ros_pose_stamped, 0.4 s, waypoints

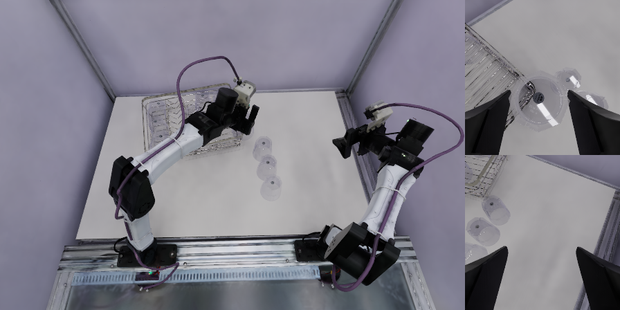R 298 -365 280, 85 41 -34, 44 -90 0, 90. L 413 -45 239, 69 -52 -51, -61 -79 -1, 72. Camera -156 -6 947, 51 1 -86, -3 -100 -2
right_pose: {position: {x: 0.2981, y: -0.3654, z: 0.2795}, orientation: {x: -0.797, y: -0.186, z: -0.560, w: 0.128}}
right_gripper: {position: 0.0898}
left_pose: {position: {x: 0.4133, y: -0.0446, z: 0.2392}, orientation: {x: 0.822, y: -0.280, z: 0.470, w: 0.156}}
left_gripper: {position: 0.0720}

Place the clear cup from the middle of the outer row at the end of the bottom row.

left_pose: {position: {x: 0.2612, y: -0.1000, z: 0.2304}, orientation: {x: 0.832, y: -0.248, z: 0.474, w: 0.147}}
left_gripper: {position: 0.0317}
